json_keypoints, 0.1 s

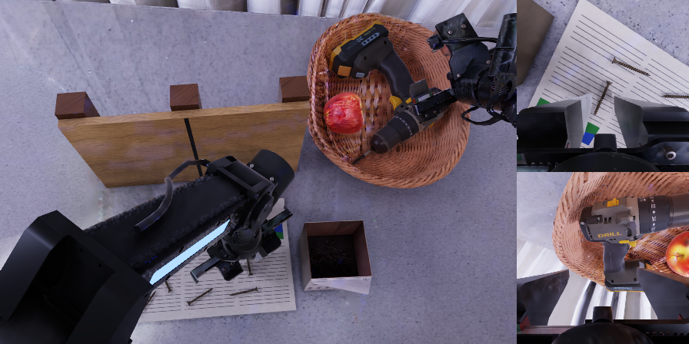R 570 -313 128, 63 9 -77, -36 91 -19, 83. L 301 7 19, -11 -6 -99, -56 83 1, 26. Camera 143 0 709, 42 -1 -91, -1 -100 1
{"right": {"points": [493.8, -323.6, 220.3, 588.1, -360.1, 137.7, 551.4, -265.9, 118.3]}, "left": {"points": [314.6, 14.6, 138.1, 287.9, 26.3, 19.4, 313.7, -11.6, 18.7]}}

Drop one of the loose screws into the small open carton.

{"right": {"points": [493.9, -323.6, 220.4, 588.3, -360.4, 137.7, 551.2, -265.4, 118.2]}, "left": {"points": [314.3, 15.8, 130.3, 287.9, 27.4, 11.6, 313.7, -10.9, 11.1]}}
